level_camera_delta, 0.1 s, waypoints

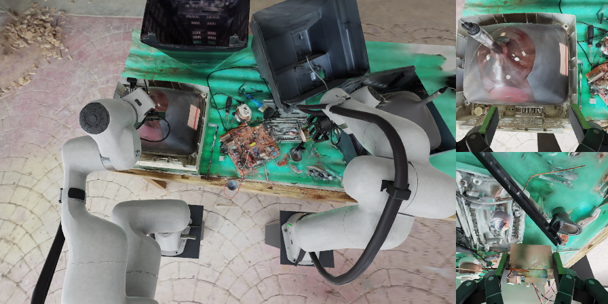R 387 1026 433, -41 91 -8, 18 0 -98, 60. L -282 761 398, 1 87 49, 100 2 -6, 91. Camera 1172, 1 95 32, 100 -1 0

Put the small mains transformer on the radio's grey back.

R480522547500537498460 L500500500500500500501
